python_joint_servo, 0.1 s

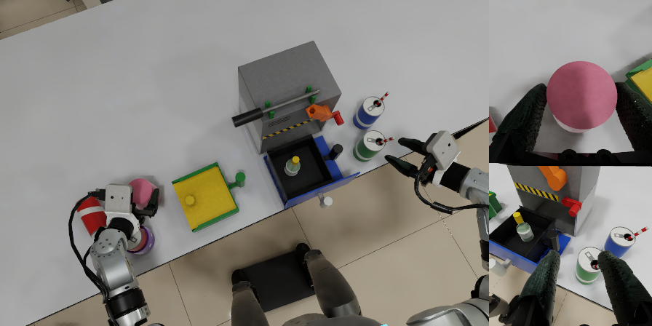R joints 10 -57 -30 -7 40 40 49, 299 -292 173, 78 43 -46, 48 -88 0, 38. L joints -44 56 -21 33 -32 36 -36, 416 247 78, 71 -32 -62, -41 -91 1, 60. Camera 175 81 869, 28 -10 -96, -33 -94 0
right.servo_j([0.169, -0.987, -0.525, -0.127, 0.693, 0.694, 0.861])
right.gripper.move(0.038)
left.servo_j([-0.767, 0.975, -0.368, 0.571, -0.557, 0.631, -0.630])
left.gripper.move(0.060)

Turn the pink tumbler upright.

right.servo_j([0.117, -0.985, -0.497, -0.112, 0.756, 0.754, 0.905])
right.gripper.move(0.074)
left.servo_j([-0.812, 1.027, -0.354, 0.482, -0.583, 0.755, -0.634])
left.gripper.move(0.019)
